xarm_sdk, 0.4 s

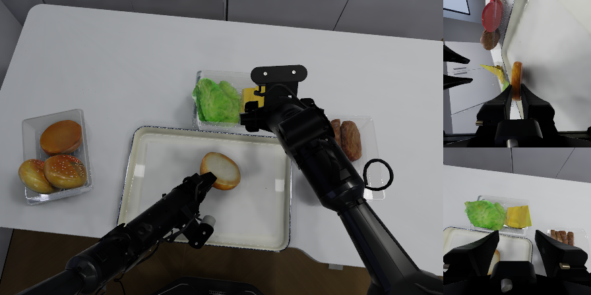R 448 -65 163, 54 9 -84, 17 -99 1, 72. L 314 49 69, 68 -53 -50, -39 31 -87, 16. Camera 156 11 759, 33 3 -95, 11 -99 1
right.set_servo_cartesian([448.1, -65.3, 163.2, 179.6, -33.3, 9.9])
right.set_gripper_position(617)
left.set_servo_cartesian([314.4, 49.4, 69.3, -120.0, 0.3, -128.2])
left.set_gripper_position(137)

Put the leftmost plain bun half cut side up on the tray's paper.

right.set_servo_cartesian([448.2, -65.1, 163.2, 179.6, -33.3, 9.9])
right.set_gripper_position(611)
left.set_servo_cartesian([312.7, 46.6, 56.3, -119.6, 0.0, -128.3])
left.set_gripper_position(126)
